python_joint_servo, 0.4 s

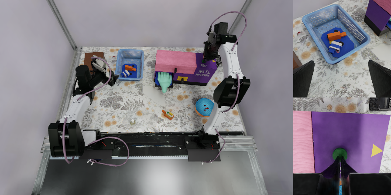R joints -4 113 116 -63 -1 -2, 456 -336 219, 52 -2 -85, -4 -100 0, 0. L joints 2 66 38 14 35 8, 360 224 211, 81 -55 -21, -56 -83 0, 92. Camera -193 41 940, 47 -2 -88, -1 -100 2
right.servo_j([-0.074, 1.973, 2.029, -1.091, -0.018, -0.027])
right.gripper.move(0.000)
left.servo_j([0.028, 1.147, 0.658, 0.240, 0.609, 0.146])
left.gripper.move(0.092)

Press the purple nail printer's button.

right.servo_j([-0.074, 2.009, 2.082, -1.156, -0.020, -0.018])
right.gripper.move(0.040)
